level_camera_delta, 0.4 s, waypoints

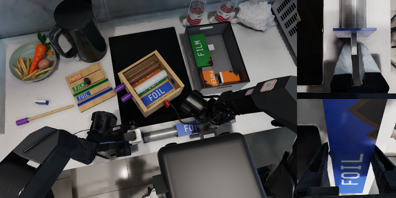R 189 708 111, 0 100 0, 20 0 -98, 46. L -42 724 65, 64 76 13, 18 1 -98, 5. Camera 743, 0 96 29, 100 0 0

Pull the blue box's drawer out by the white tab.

R500500500500500500454 L483501498499499501495
